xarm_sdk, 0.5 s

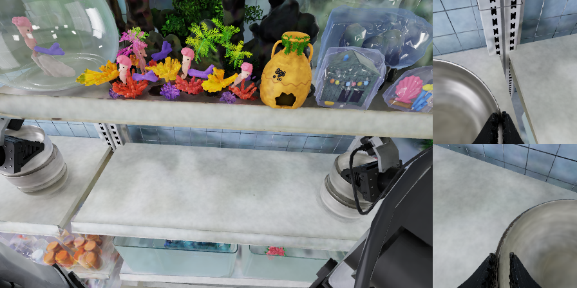R 236 -346 151, 73 27 -63, 33 -94 -2, 13. L 323 407 175, 79 -27 -55, -33 -94 -1, 6. Camera -83 -4 555, 73 -5 -68, -5 -100 2
right.set_servo_cartesian([236.3, -345.9, 150.7, -178.1, -50.8, 17.8])
right.set_gripper_position(118)
left.set_servo_cartesian([322.8, 406.6, 175.1, -178.6, -56.9, -20.7])
left.set_gripper_position(57)

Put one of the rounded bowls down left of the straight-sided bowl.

right.set_servo_cartesian([236.9, -345.8, 152.1, -178.7, -51.1, 18.6])
right.set_gripper_position(0)
left.set_servo_cartesian([317.1, 402.5, 179.4, -178.9, -56.9, -25.8])
left.set_gripper_position(0)
